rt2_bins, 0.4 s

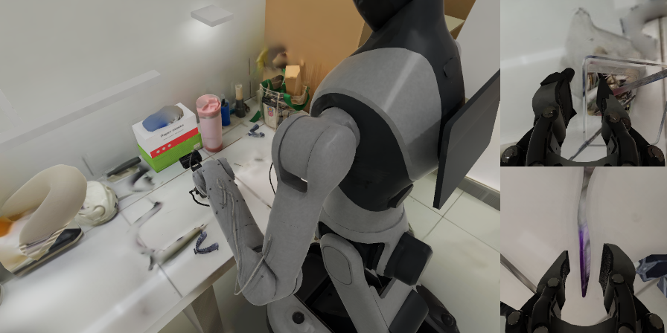R 281 -181 21, 29 23 -93, 64 -76 1, 36. L 382 246 54, 51 -20 -83, -20 -97 11, 23. Camera -205 595 893, 49 -46 -74, -69 -72 0

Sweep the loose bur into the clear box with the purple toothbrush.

0 128 128 123 128 128 128 180 129 127 121 128 128 128 208
